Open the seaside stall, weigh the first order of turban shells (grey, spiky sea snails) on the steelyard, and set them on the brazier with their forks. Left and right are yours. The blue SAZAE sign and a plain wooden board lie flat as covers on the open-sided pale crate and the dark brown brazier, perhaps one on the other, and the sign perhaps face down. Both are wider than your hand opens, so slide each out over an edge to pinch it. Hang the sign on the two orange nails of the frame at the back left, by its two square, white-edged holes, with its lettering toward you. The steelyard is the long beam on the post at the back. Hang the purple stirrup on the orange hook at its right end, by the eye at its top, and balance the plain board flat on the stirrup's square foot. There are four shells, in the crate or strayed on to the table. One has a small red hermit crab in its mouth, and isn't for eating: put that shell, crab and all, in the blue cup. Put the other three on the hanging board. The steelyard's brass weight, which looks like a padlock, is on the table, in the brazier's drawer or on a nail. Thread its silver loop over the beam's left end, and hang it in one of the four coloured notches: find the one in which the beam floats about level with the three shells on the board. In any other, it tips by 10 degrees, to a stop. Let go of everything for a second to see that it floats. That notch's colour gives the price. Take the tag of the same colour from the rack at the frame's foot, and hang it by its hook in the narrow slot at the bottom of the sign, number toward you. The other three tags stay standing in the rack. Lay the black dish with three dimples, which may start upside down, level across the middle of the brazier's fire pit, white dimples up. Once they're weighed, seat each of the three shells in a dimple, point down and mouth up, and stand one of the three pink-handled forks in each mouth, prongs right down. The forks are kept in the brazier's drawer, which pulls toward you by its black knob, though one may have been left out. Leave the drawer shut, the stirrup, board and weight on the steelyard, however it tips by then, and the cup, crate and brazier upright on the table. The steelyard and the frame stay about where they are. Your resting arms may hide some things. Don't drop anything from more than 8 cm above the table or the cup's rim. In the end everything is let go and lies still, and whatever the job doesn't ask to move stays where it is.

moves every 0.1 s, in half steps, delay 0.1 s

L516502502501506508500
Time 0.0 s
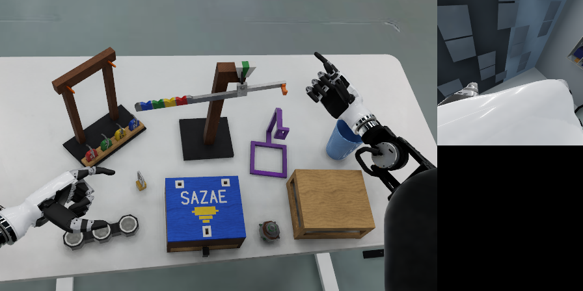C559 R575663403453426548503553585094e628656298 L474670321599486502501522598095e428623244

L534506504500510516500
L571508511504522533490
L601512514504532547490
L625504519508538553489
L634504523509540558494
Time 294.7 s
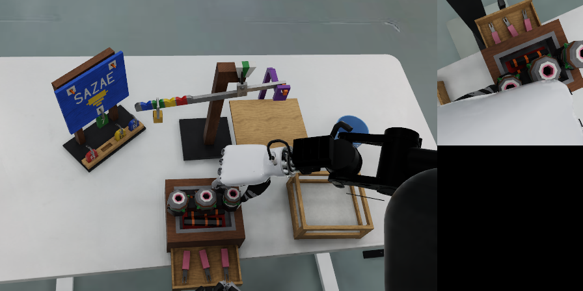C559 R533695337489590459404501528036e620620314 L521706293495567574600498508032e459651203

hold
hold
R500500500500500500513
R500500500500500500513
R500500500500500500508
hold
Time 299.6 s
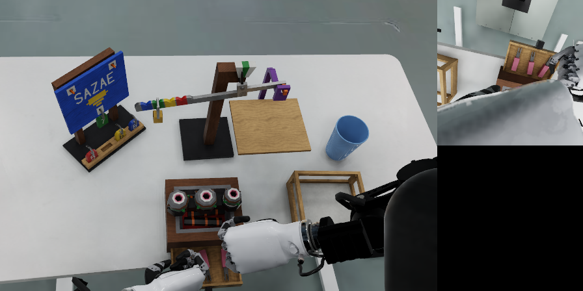C559 R535683307507599509406510467026e615595310 L505710303504581558598509480029e435642231

R502490502 L521518511496520514500
L511506507497510506500e499506528
L505500505e496498516
L499498506
hold
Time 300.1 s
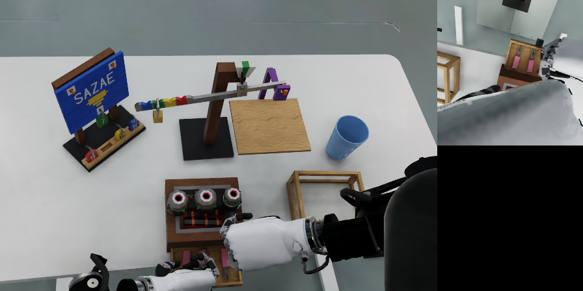C559 R535681308507599510406510467026e617593308 L509714304504584554593517468029e436646239

hold
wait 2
R499510492502500500500 L492484497500498496500
R500518486504500502500 L487468494503496490500
R500544468506500503500 L470432484505492478500
R497564459506500501500 L453408474506488470500
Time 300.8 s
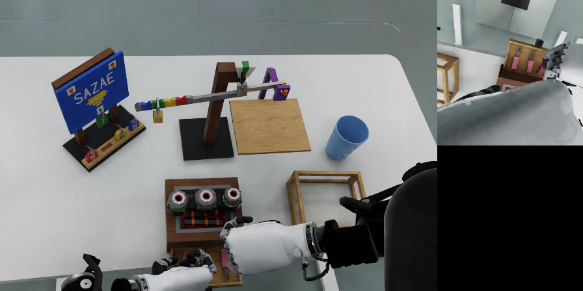C559 R535683307505599513406509468026e615596310 L507708305507582557595512471029e434641238

R491588473500502498500 L442404465503488472500
R484600500498508498500 L442408461501488472500e478346497
R484598518498510498500 L458436467500492480500e488378515
R484590518498510498500 L466460480501496492500
R488562515498508498500e469548504 L485482488
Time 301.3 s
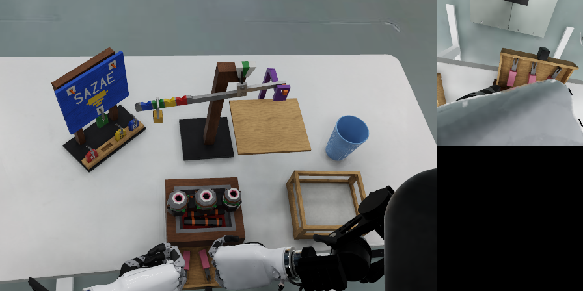C559 R532706307507599514404511475026e605612315 L496684300521574564598489481029e429614234

R491540507 L495498491
R494518503 L500500496
R498508500
hold
hold
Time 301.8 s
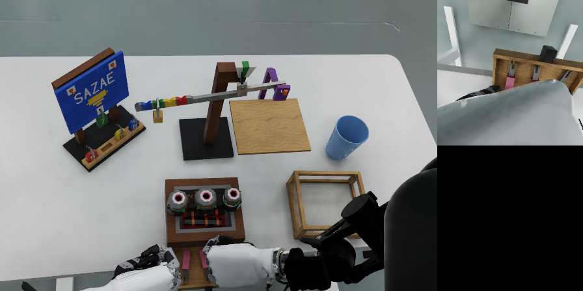C559 R531711308508599514404511476026e603618315 L495684299521575563598489481029e429610235

R497496496490504499500
R497492494482508500500
R491478493462520501500
R491470489443528501500
R485460492435532502500
R487460490431536502500
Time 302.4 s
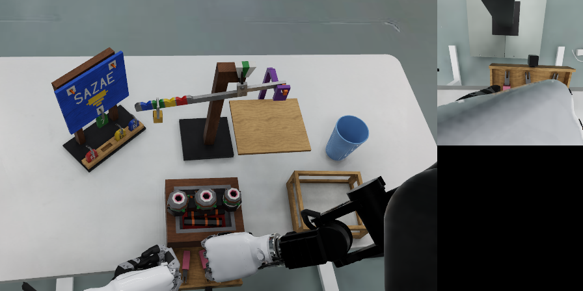C559 R530706303508595471401505491026e608617315 L495684299521575563598489481029e429610235

R485460490429536501500
R487462488430534499500
R489464493430534499500
R489464491428534499500e525546495
R491466495426532499500e519550494
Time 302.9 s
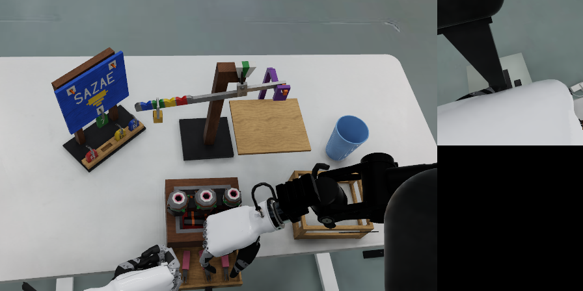C559 R527698299493563422401508515025e613622315 L495684299521575563598489481029e429610235

R491464495425530501500
R492464499426530499500
R492464497424528499500
R494464501423524501500
R494464503423524501500
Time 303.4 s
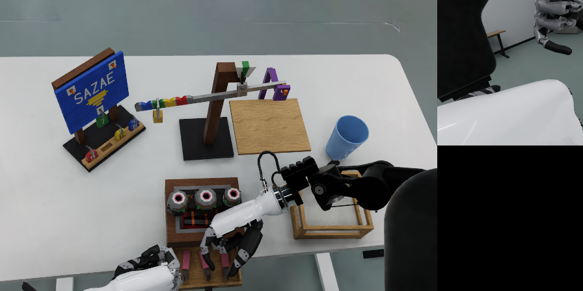C559 R525687296468493406408527529025e617635312 L495684299521575563598489481029e429610235

R493464505423524501500e511562477
R495466505423522501500e515562474
R497466508421522500500
R497468508423522501500
R501472510423522501500 L500512498498500502500
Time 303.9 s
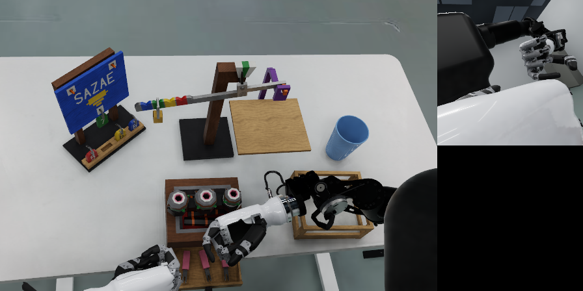C559 R524677298452440436413544523025e619646307 L495684299521575563598489481029e429611234

R505474511424522499500 L502524498498502504500
R506476513424520499500 L512548501495506507500
R506476513423520501500 L523568507495508511500
R508484513423518503500 L542576521496510520500
R511488511421516502500 L557580531497512526500
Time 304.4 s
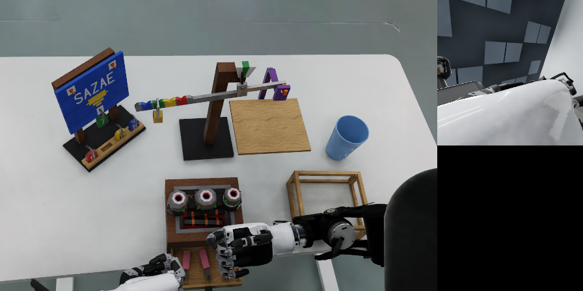C559 R524668303447416508416554503025e626652302 L498699298514582556597500476029e430624234

R513498512421514504500 L558570537501512524500
R515504510422512509500e524532467 L556560537501512522500e522588551
R517514510422510511500e523540459 L541540527500508514500e517558544
R518520514422510513500 L529518528503504508500
R521528513422508515500 L515510512
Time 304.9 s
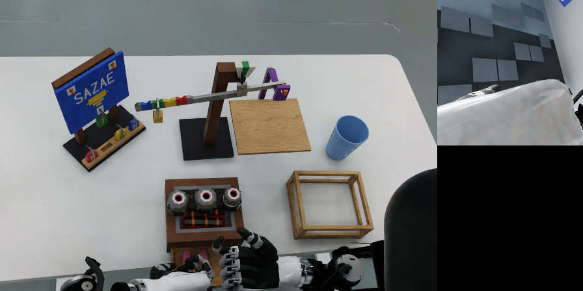C559 R528669308456441568411540477025e631658295 L508714303503584554593517468029e433642241

R521532511421506517500 L509502505
R521534509421506517500e524532449 L501500504
R521532511421506517500e531530443
R525532513421508517500
R525530513421508517500
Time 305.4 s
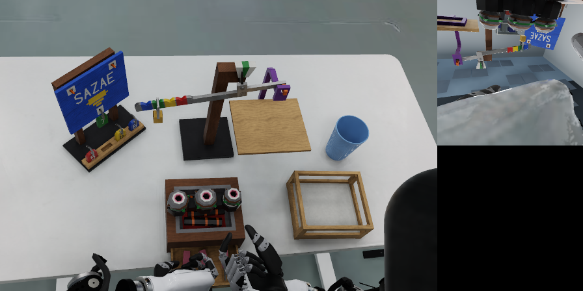C559 R532676312466490593406508466025e635663286 L508714304503584554593518468028e434644242

R522528515421508517500
R522528515423508517500
R522528515423508517500
R522528515423508517500e529500457
R522524515428508515500e528502455
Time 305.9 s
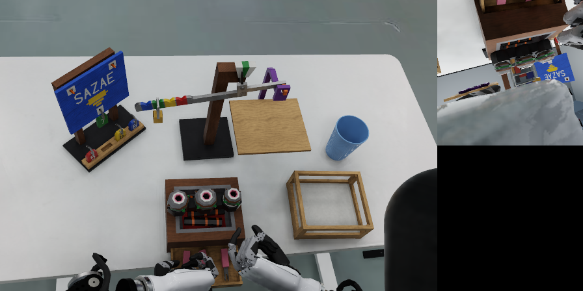C559 R538685316469551580406473480025e641663279 L508714304503584554593518468028e434644242

R522526515430508516500
R517518510452506510500
R511508507473504507500e507510463
R504504502486502502500e502514466
R502502500494502501500
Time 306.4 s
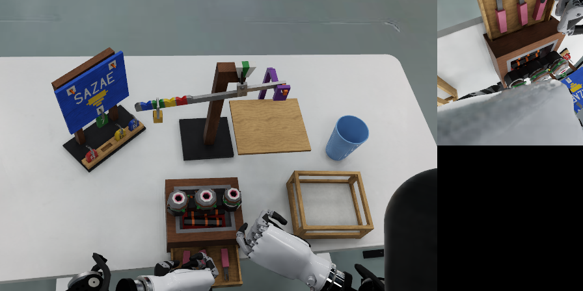C559 R542690319466578552408460500025e646664271 L508714304503584554593518468028e434644242

hold
hold
hold
R500496496510496499500 L492484497501498494500
R499492492520492498500 L485468494503496490500
R500486484541484493500e508498483 L464434485504490482500
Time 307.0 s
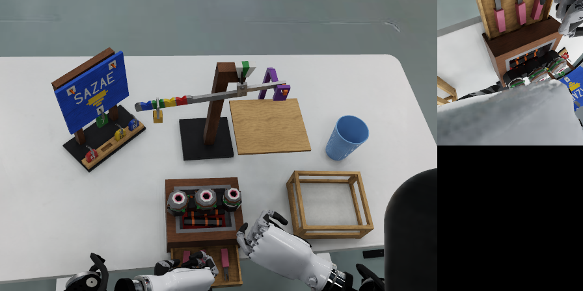C559 R541689319465576554409460497025e646664270 L508712305505583555594515469028e433641241

R501476478560478489500e512494485 L451408476505488472500
R503478474568474488500 L439402468505486472500
R501476474572472487500 L438406464503486474500
R501474476576472487500 L454436468500492482500
R499472476576470487500 L469466474497496492500
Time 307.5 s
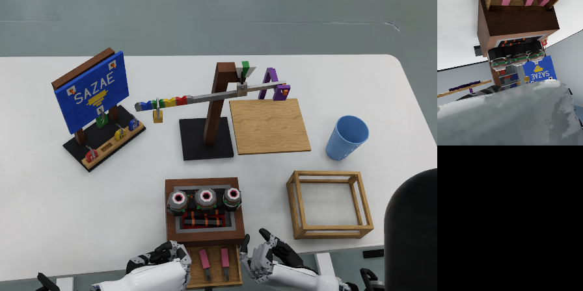C559 R540681312454539580411481458025e649661270 L498687302519575563598491480028e429617235

R499474476574470487500 L483486488
R501470478576470487500 L493498493
R501470478576470487500
R498470480576472487500
R496472479576470489500
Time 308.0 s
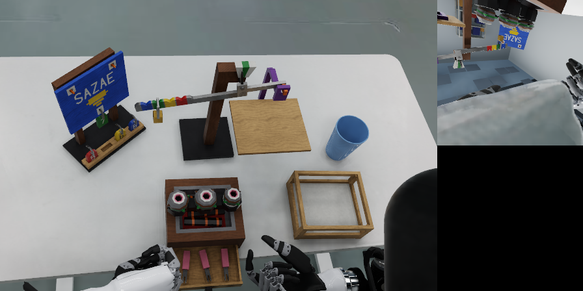C559 R539672303431485571429533438025e650654280 L495684299521575562598489482028e429609236

R496476479576468489500
R496486483575468493500
R494492485575468499500
R492504487574466503500e466468560
R490510487572462505500e457462567
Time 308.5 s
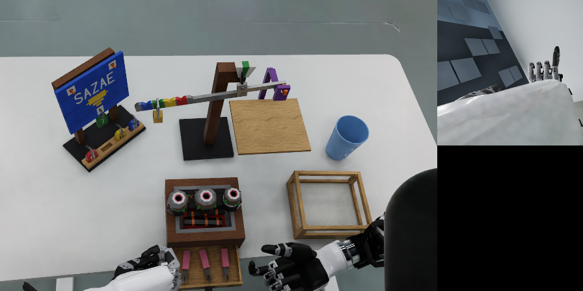C559 R538669297416455531445570455025e647648290 L495684299520575562598489481028e429609236

R487520490574460507500
R485524490571458511500
R485528492569458512500e437480553
R485528492569456512500e437470551
R485528494571456511500
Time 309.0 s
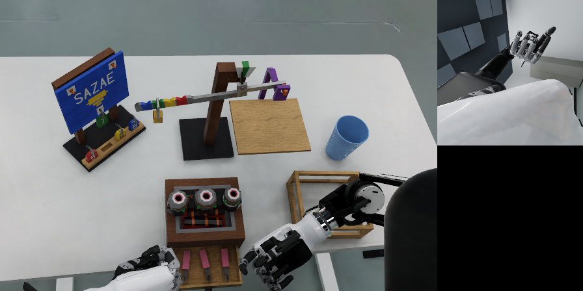C559 R536676294421448466449585488025e634642303 L495684299520575562598489481028e429609236

R486528496571456513500
R488524501569456512500
R488524501567456512500e450470526
R488524503567454514500e455468523
R493528505567454512500
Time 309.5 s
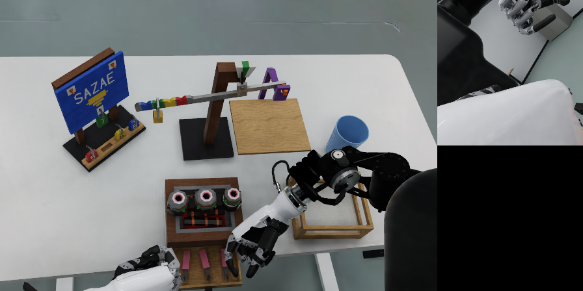C559 R534685294451482415439577519025e622637310 L495684299520575562598489481028e429609236

R491526509567454512500
R491526505565454512500
R491524505565452514500
R495526505565452514500e480458512
R495526507565454514500e484452512
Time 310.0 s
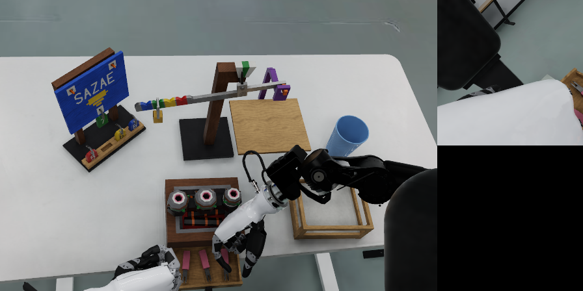C559 R533694298489536408421553530025e615634313 L495684299520575562598489481028e429609236

R501528510567452514500
R499528510565452516500
R499528508565452516500
R501530510565452516500
R501530510563452516500
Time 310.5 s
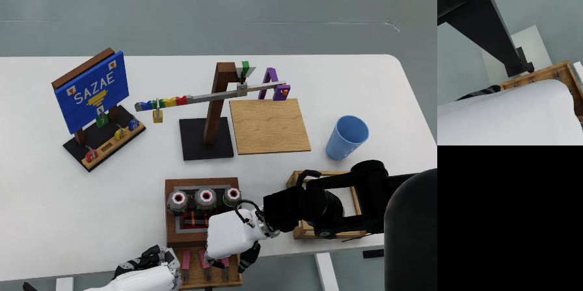C559 R532701302512584447404524516025e613627314 L495684299520575562598489481028e429609236

R503532512563452516500
R503532512563450516500
R503532510559454515500
R503530508555456515500
R504524502539468511500e467486504
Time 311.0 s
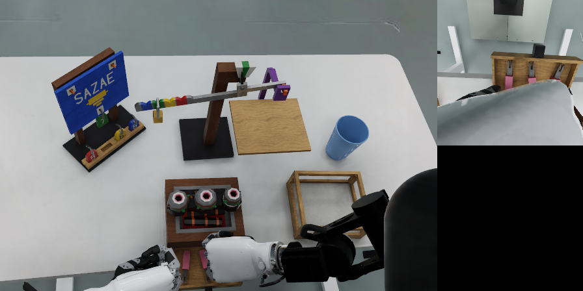C559 R531708307508599508402509482025e612626315 L495684299520575562598489481028e429609236

R502518498524480505500e459478505
R498504502514490502500
hold
hold
hold
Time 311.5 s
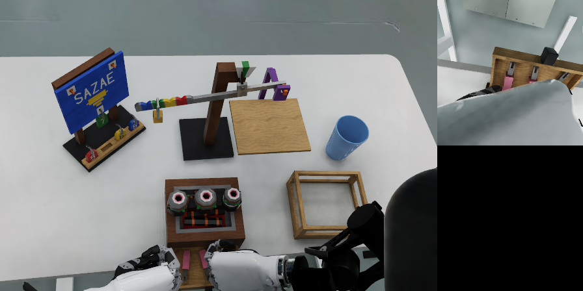C559 R531711308502597524405509472025e607624315 L495684299520575562598489481028e429609236

hold
R500506500494500497500
R500512502489502495500
R499514506487504492500e476482501
R498510504491504495500e472478501
R497508506
R500512504498500498500
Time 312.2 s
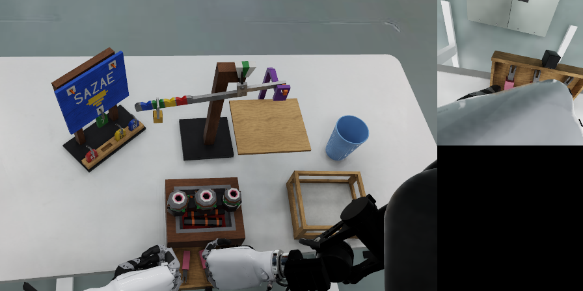C559 R531714308507599515404511472025e603621315 L495684299520575562598489481028e429609236

R500516504
R500512502
R502512500e486498500
R502514502e484500500
R500514504
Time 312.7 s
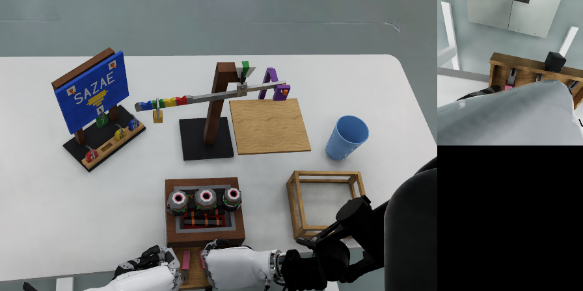C559 R531717308507599514405511472025e601622315 L495684299520575562598489481028e429609236

R500512502
R500506500
hold
hold
hold
R502502500498500500478
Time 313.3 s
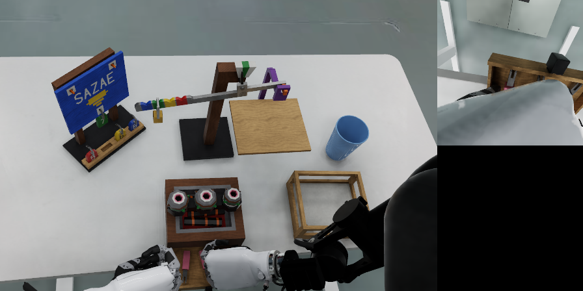C559 R531718309507599515405511472025e600623315 L495684299520575562598489481028e429609236

R500502500498500500478
R500500502500502500492
R500500500500502500492
R500500500498500500492
R500484498
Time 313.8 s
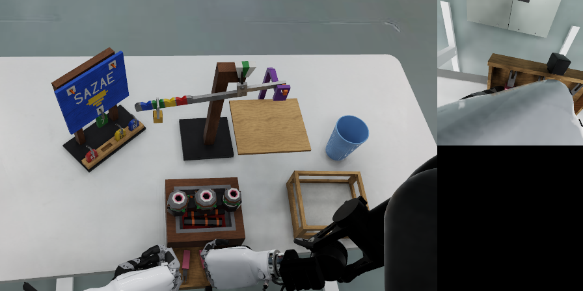C559 R531718309507599514404511473013e600622315 L495684299520575562598489481028e429609236

R500468500
R498448502
R500440504
R500452504
R500468504
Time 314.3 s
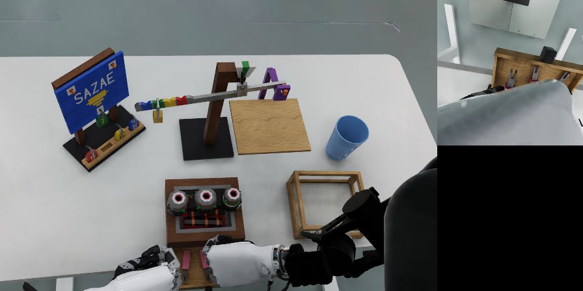C559 R531708308508599513405511472013e602615315 L495684299520575562598489481028e429609236

R500484502
R498492502
hold
hold
R502494500492508499492 L513494508503498494500
R506490499484514500492 L524488515503494488500
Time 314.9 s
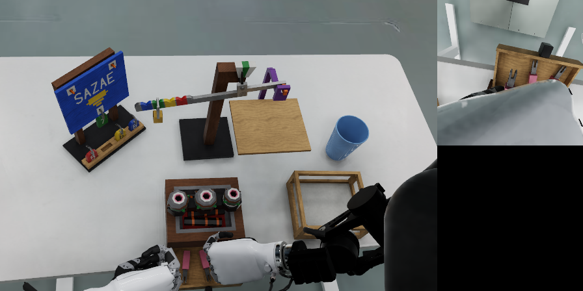C559 R531706308508599512404511473013e604613315 L495684299521575563598489482028e429611235

R510478497464526502492 L554470539507488473500
R517470494447538502492 L576458556511482459500
R518460500441548501492 L594446568514480449500
R520460498437550500492 L600440571517478448500
R520460500437550500492 L604436575517478446500
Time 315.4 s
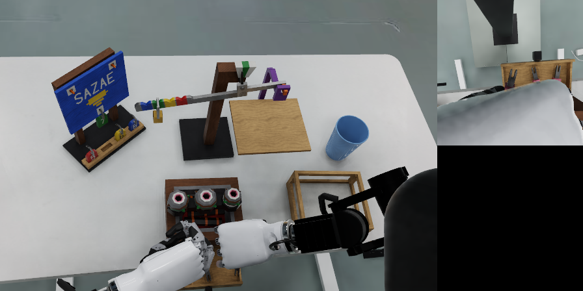C559 R536699305504592462400506504013e615611314 L513675312532561572591459494028e434635233

R522464501437550500492 L604436573517478446500
R520464500437552500492 L598440570516478450500
R520466502438552498492 L593440566514480449500
R518468502438550496492 L569454549511486463500e616594508
R518470502436550496492 L548468532507492475500e595562496
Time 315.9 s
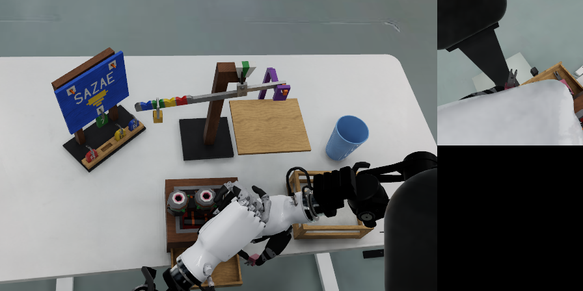C559 R541692303481560423410520538013e627612311 L533664327537539584571430501028e452665236

R511474505436548494492 L525488513500496486500
R507478507434546494492 L509496505499498494500
R497482510433540492492
R492488513431538488492 Le516506488
R482492514431534488492 Le518506486
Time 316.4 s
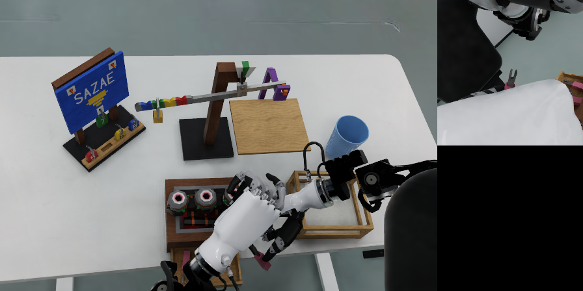C559 R542685302448510415431554549013e631617309 L538661330538535586565424502028e462672236

R476496513429532487492 L504502499
R468498514427530489492
R464498512427528491492
R458496511428528497492
R454492513429528501492e472558501
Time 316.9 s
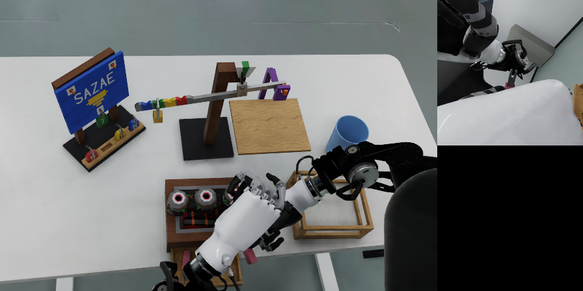C559 R534681306425465444448583518013e623625312 L538661330538535586565424502028e464672235

R446490512429530507492e476568495
R440486509428534513492
R440488509428534513492
R440488513428534515492
R445492519430536516492
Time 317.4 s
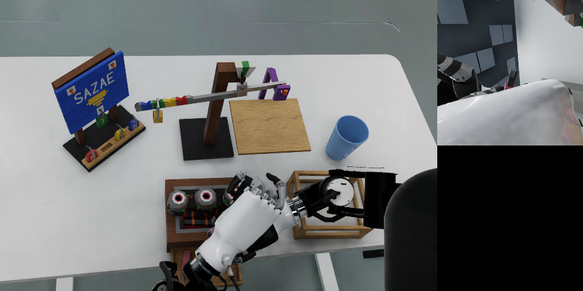C559 R518675312422438509437575478013e617641310 L538661330538535586565424502028e464672234

R449496522430538514492
R458502529430538514492
R462504534430538514492
R469510542428540511492
R474512545428542511492
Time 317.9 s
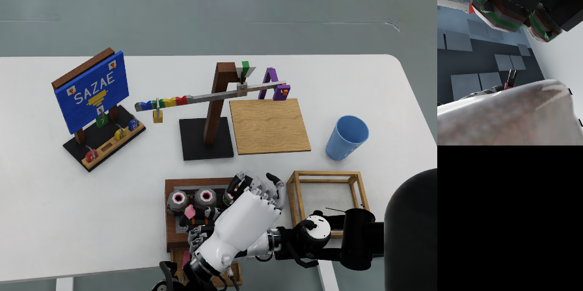C559 R508676323444456571419547466013e614655303 L538661330538535586565424502028e465672234

R479514544432540510492e489548462
R477510541437536508492e482544466
R482506530455526507492
R488500515473516507492
R493502505488506503492
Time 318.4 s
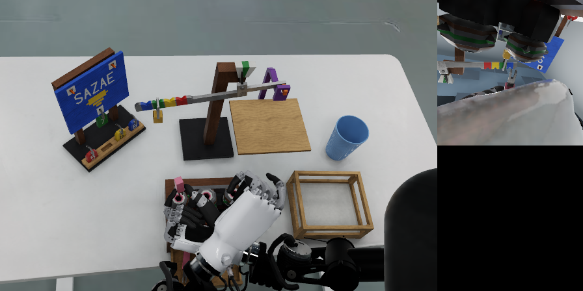C559 R504678333469491595408529473013e611663297 L538661330538535586565424502028e465672234

R496498500
hold
hold
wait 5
R498504500500502502492
R498508500
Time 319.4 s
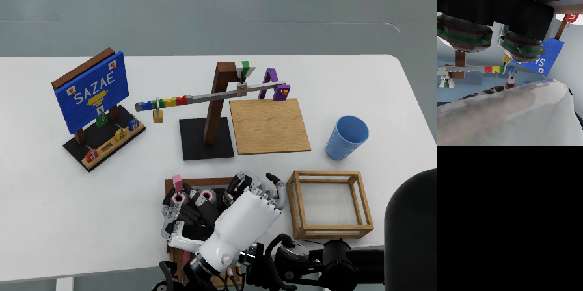C559 R504678333471495595407527473013e610664296 L538661330538535586565424502028e465672234

R498510498
R498510498502502502492
R498512498
R499516496
R500514496
